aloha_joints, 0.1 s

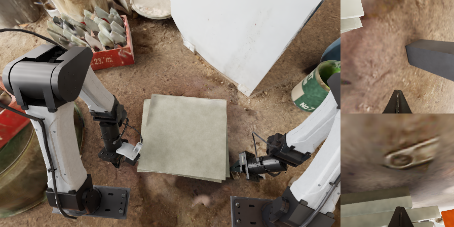R joints -21 145 30 3 -33 64, 132 -203 41, -10 62 -78, -99 -2 11, 0. L joints -2 134 44 -37 3 100, 114 239 90, -61 -2 -79, -78 20 59, 0. Camera 53 11 776, 38 6 -92, 7 -100 -3
[-0.037, 2.331, 0.760, -0.652, 0.047, 1.749, 0.00, -0.363, 2.528, 0.522, 0.052, -0.570, 1.112, 0.00]

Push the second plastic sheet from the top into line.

[-0.009, 2.350, 0.769, -0.640, 0.071, 1.746, 0.00, -0.369, 2.547, 0.534, 0.021, -0.554, 1.080, 0.00]
